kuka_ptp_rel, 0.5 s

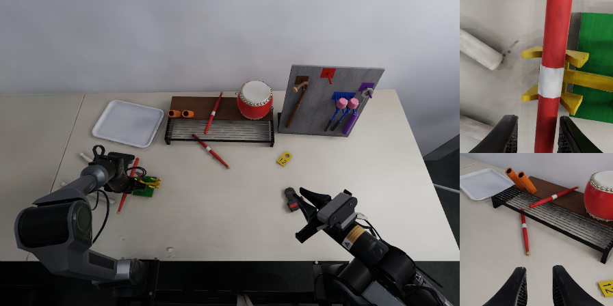R joints 41 29 -24 -3 21 3, 178 -160 267, 73 59 -35, 63 -77 0, 17. L joints 9 99 -45 17 40 1, 263 392 46, 2 22 -98, -8 -97 -22, 25. Camera 0 0 850, 45 3 -89, 2 -100 -2

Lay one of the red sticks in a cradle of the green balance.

R: GRIP(16.0)
L: PTP_REL {A1 0.07, A2 0.00, A3 0.07, A4 0.03, A5 -0.08, A6 0.06}
L: GRIP(25.0)
